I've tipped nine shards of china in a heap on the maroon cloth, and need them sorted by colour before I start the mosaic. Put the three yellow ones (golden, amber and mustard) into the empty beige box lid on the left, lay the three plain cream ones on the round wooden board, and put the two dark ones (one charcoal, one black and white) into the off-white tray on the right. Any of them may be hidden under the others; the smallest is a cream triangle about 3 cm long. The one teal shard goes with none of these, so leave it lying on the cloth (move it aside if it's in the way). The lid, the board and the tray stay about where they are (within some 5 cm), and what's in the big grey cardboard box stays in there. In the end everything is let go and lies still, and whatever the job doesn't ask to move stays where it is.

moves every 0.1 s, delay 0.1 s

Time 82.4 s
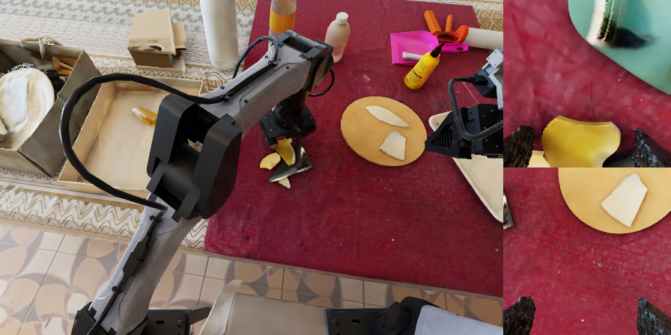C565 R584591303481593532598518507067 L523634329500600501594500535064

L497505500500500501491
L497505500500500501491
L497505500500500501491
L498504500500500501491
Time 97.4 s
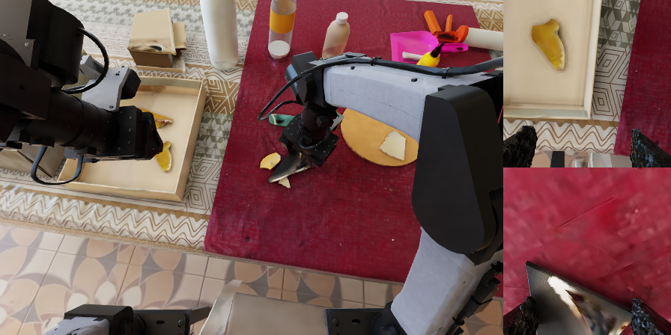C565 R534634320500600500579500438060 L459592301517593534599483496062

R506445501500501501500
R521439502502495501500
R536440497503489501500
R559445488501483501500
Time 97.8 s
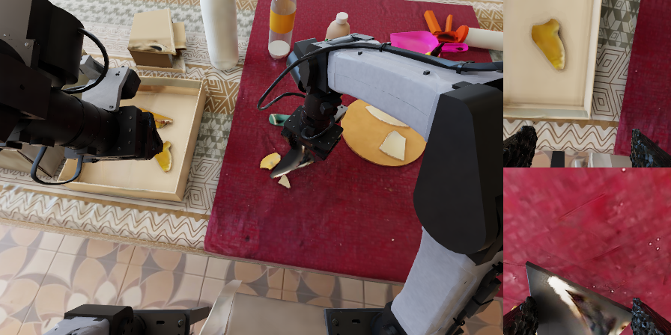C565 R536627320501600496580497440060 L459592301517593534599483496062

R571449485502477502500
R578458485502473502500
R579467484502470501500
R578479489500468501500
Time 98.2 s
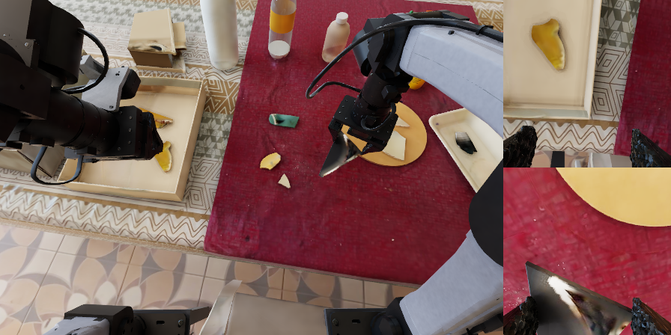C565 R559618318499600497588499453060 L459592301517593534599483496062

R578487493500467502500
R578487494501466502500
R579487495501466502500
R578488496501466502500
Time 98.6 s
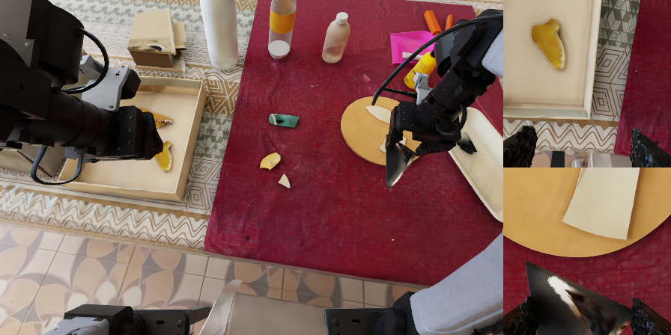C565 R586617316498600495597501475060 L459592301517593534599483496062

R578487495501465502500
R578487495501466502500
R578487494501466502500
R574491496502467501500
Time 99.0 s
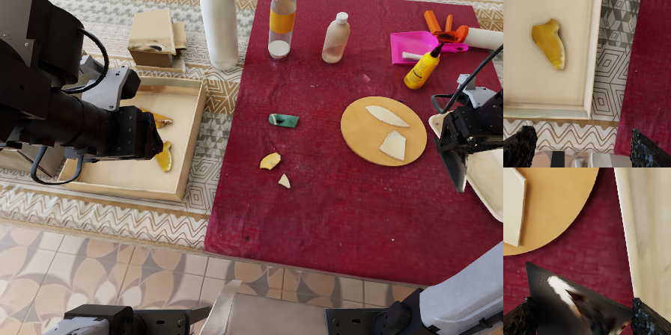C565 R613617316497600496600503502060 L459592301517593534599483496062

R570496497502469500500
R554512501503476498500
R541526505504483497500
R523528504504489498500
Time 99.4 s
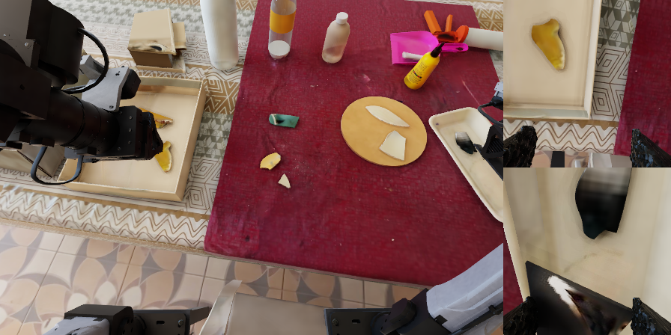C565 R636622315497600498597503525060 L459592301517593534599483496062

R514525507504493498500
R508517505504496498500
R507511505504498498500
R504507505503498499500
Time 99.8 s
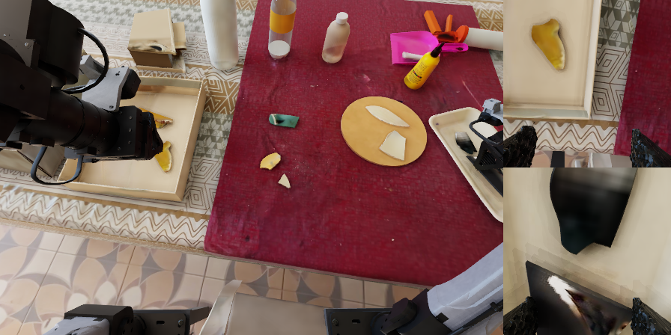C565 R638632314497600497595504532060 L459592301517593534599483496062

R503503506503498499500
R503501505
R502499503
R502497504
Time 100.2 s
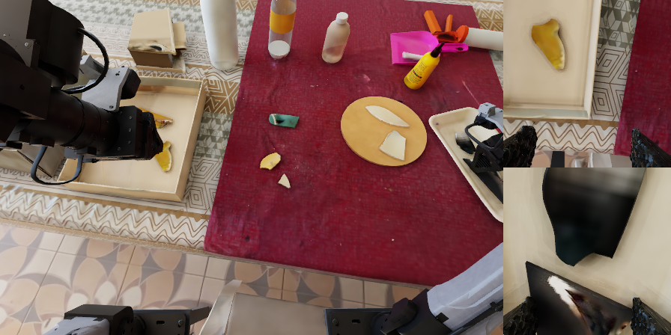C565 R638634315498600498594503533060 L459592301517593534599483496062

R503496504
R503496503
R503496504
R503496504
R502496504
R503496504
R503496504
R503496504
R503496504
R503496504
R503496503
R503496503
R502496503
